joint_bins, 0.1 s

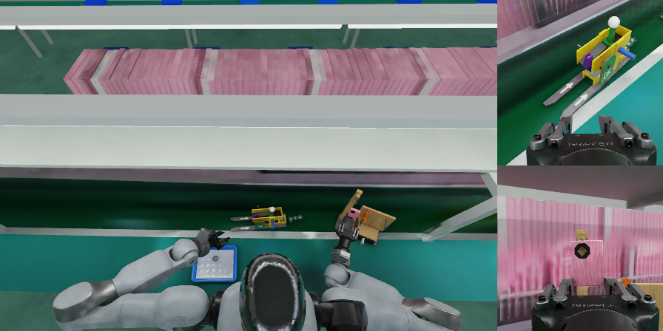R joints -75 16 -17 124 36 29 79, 427 -422 247, 91 -41 3, -41 -91 2, 42. L joints -8 5 74 -141 -78 29 -12, 344 173 184, 51 -43 -75, -64 -77 0, 37. Camera -81 37 1383, 57 3 -82, 2 -100 -2

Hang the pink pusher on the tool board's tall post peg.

128 128 128 128 127 128 128 0 128 128 128 128 128 128 128 96
